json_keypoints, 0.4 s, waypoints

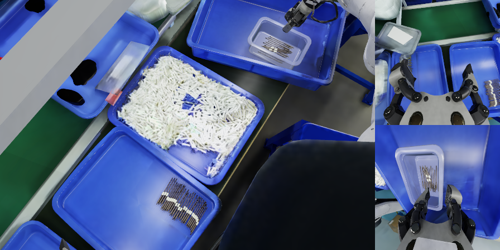R 316 -690 91, 24 24 -94, 4 -97 -24, 39. L 458 240 208, 82 -12 -56, -14 -99 2, 121. Camera 207 43 1021, 19 -28 -94, -83 -56 0
{"right": {"points": [287.9, -718.8, 203.5, 315.1, -661.2, 97.6, 317.7, -718.6, 83.6]}, "left": {"points": [359.9, 254.7, 275.3, 448.4, 170.5, 208.7, 467.4, 309.8, 206.4]}}

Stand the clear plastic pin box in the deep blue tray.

{"right": {"points": [287.6, -723.3, 260.2, 315.4, -650.6, 158.3, 319.6, -738.2, 136.9]}}
